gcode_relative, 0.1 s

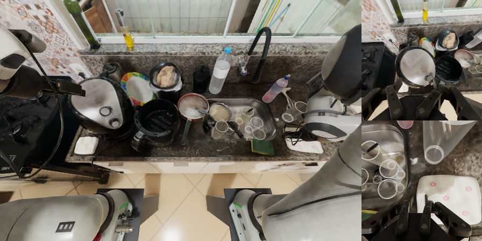R 342 -629 20, 26 -4 -97, -12 -99 0, 37. L 347 361 398, 49 -1 -87, -3 -100 0, 88. Camera 67 0 716, 49 0 -87, 0 -100 0

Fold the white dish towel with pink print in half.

T1 G91 G1 X0.5 Y0.0 Z-0.5 A0.0 B0.0 C0.0 S37.2
